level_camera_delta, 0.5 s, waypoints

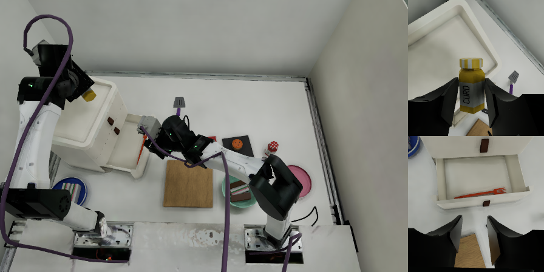R -167 793 386, -80 50 33, 33 -9 94, 37. L -383 616 504, -35 62 70, 74 -28 62, 40. Camera 963, 2 88 47, 100 -2 0

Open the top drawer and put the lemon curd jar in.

R423491552500484534501 L500500500500500500488
